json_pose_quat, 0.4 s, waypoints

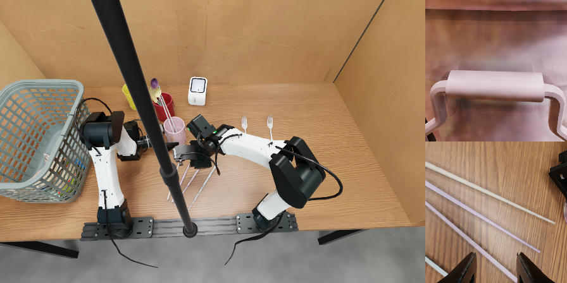R 214 10 114, 11 47 -88, 96 17 22, 30. L 390 99 35, 32 -93 -14, -94 -33 2, 88. Camera -181 -49 852, 55 -3 -84, -4 -100 1
{"right": {"position": [0.214, 0.010, 0.114], "rotation": [0.105, -0.603, -0.757, -0.226], "gripper": 0.030}, "left": {"position": [0.390, 0.099, 0.035], "rotation": [0.384, 0.621, -0.432, 0.529], "gripper": 0.088}}

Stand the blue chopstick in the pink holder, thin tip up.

{"right": {"position": [0.173, -0.004, 0.114], "rotation": [0.097, -0.420, -0.894, -0.125]}, "left": {"rotation": [0.383, 0.620, -0.433, 0.530], "gripper": 0.082}}
